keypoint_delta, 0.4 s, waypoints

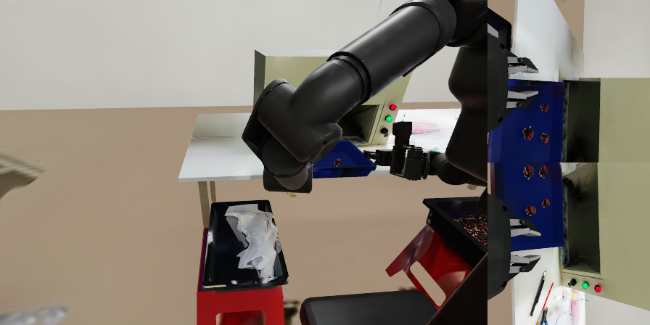R 510 419 783, -4 34 94, 100 1 4, 43. L 138 428 758, -9 37 93, 100 -1 10, 40. Camera 495, 0 51 86, 100 0 0

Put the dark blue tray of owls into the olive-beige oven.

R503506498509502500500501498 L498501499504500501495500500
